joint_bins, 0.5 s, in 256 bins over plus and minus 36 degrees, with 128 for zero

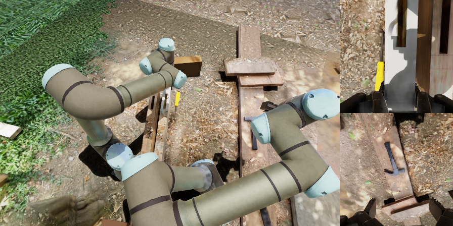R joints 45 -127 110 -95 -70 -41, 376 -303 431, 49 1 -87, -2 100 0, 88. L joints 74 -87 110 -114 -91 -35, 498 240 176, 0 -1 -100, -34 94 -1, 44. Camera -155 -88 1074, 47 23 -85, 43 -90 0

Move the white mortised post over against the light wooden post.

128 128 128 128 128 128 255 133 140 130 121 123 132 10
